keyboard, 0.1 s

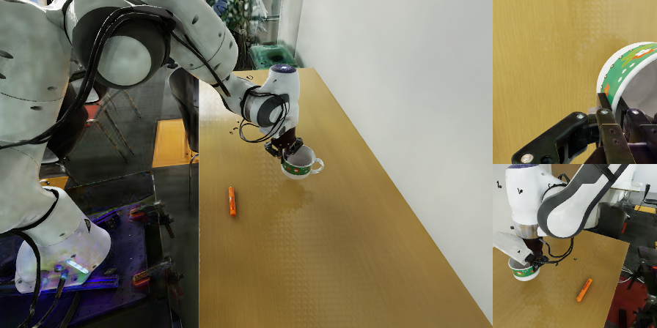R 141 644 651, 11 99 2, 99 -12 9, 7. Camera 761, 1 72 70, 100 -1 0

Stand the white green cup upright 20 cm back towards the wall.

> d9 f5 w3 x7
